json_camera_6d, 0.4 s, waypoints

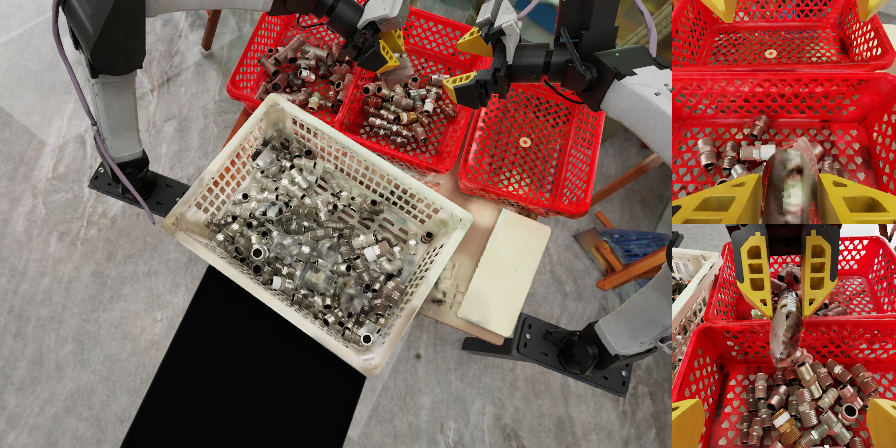R 202 -265 651, -84 -19 51, 37 -89 27, 76. L 104 -297 690, 82 42 39, -34 91 -26, 24. Camera 769, 1 -27 -96
{"right": {"position": [0.202, -0.265, 0.651], "rotation": [-0.402, -0.411, -0.818, 0.368, -0.891, 0.266], "gripper": 0.076}, "left": {"position": [0.104, -0.297, 0.690], "rotation": [0.465, -0.080, -0.882, -0.337, 0.905, -0.259], "gripper": 0.024}}

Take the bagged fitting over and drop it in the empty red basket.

{"right": {"position": [0.203, -0.266, 0.651], "rotation": [-0.403, -0.414, -0.816, 0.370, -0.890, 0.268], "gripper": 0.075}, "left": {"position": [0.107, -0.297, 0.673], "rotation": [0.432, -0.095, -0.897, -0.356, 0.896, -0.266], "gripper": 0.000}}
